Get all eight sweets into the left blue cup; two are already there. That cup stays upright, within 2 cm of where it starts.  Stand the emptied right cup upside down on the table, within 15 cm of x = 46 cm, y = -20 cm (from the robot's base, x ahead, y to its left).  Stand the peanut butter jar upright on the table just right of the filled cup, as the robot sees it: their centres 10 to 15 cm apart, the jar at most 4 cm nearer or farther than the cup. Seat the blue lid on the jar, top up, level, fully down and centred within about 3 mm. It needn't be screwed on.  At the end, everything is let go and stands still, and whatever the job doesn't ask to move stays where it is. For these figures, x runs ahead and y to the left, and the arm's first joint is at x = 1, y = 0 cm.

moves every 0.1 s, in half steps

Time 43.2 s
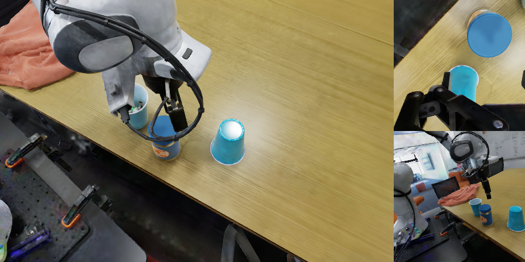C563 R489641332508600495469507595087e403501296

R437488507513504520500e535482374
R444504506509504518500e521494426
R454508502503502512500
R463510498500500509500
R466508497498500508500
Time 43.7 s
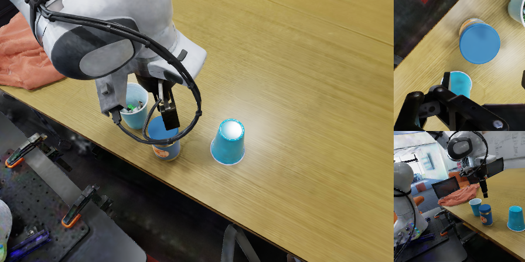C563 R484640332503600500470501595087e407500284

R471506499500502509500
R479502501501502507500e503500486
R491500500
hold
hold
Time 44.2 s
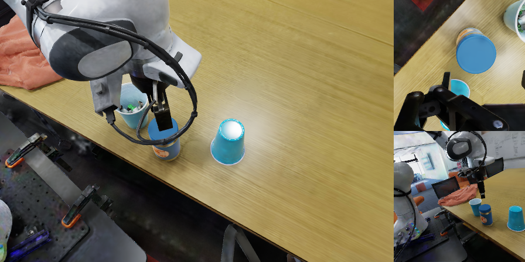C563 R481640332499600500470500595087e408499281

hold
hold
hold
hold
hold
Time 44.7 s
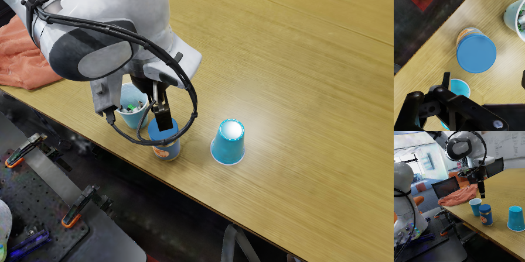C563 R481640332500600500470500596087e408499281

hold
hold
hold
hold
hold
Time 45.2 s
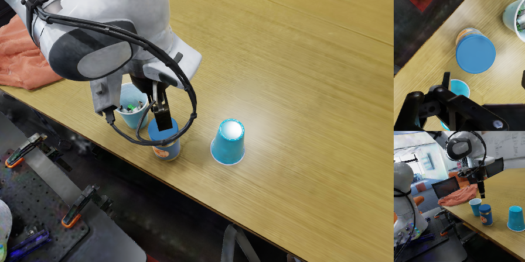C563 R481640333499600501471499596087e407499281

hold
hold
hold
hold
hold
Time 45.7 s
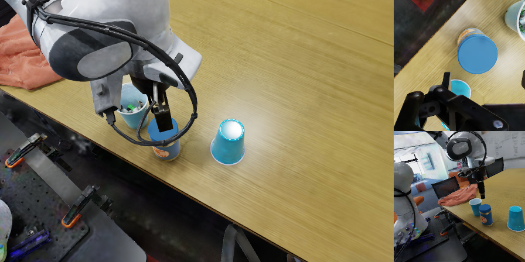C563 R481640332499600500470500596087e407499282

done
